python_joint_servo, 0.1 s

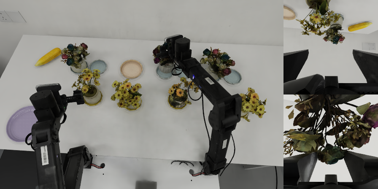R joints 23 116 100 -7 1 -1, 567 -74 207, 85 34 -41, -37 93 0, 47. L joints 17 40 58 -50 5 3, 234 352 264, 83 16 -53, -20 98 -1, 87. Camera -87 22 889, 46 2 -89, 5 -100 0
right.servo_j([0.405, 2.026, 1.743, -0.117, 0.025, -0.012])
right.gripper.move(0.047)
left.servo_j([0.297, 0.701, 1.007, -0.866, 0.087, 0.046])
left.gripper.move(0.087)

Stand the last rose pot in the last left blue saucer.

right.servo_j([0.408, 2.020, 1.705, -0.075, 0.030, -0.012])
right.gripper.move(0.003)
left.gripper.move(0.088)
